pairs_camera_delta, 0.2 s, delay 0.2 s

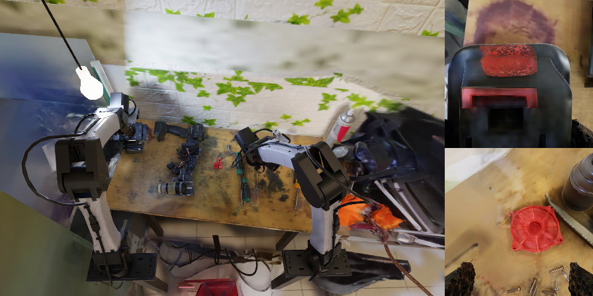R 204 21 1034, 53 -5 85, 66 65 -38, 67. L -344 -42 1051, -2 21 98, 100 -1 2, 80. Camera 938, 1 -53 -84

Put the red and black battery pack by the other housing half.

R: position x=+5 y=+6 z=-2 rotation rx=-0.9 ry=+1.4 rz=-0.8 grip=+1 | L: position x=+0 y=-16 z=-7 rotation rx=+3.5 ry=+0.1 rz=+0.1 grip=-15
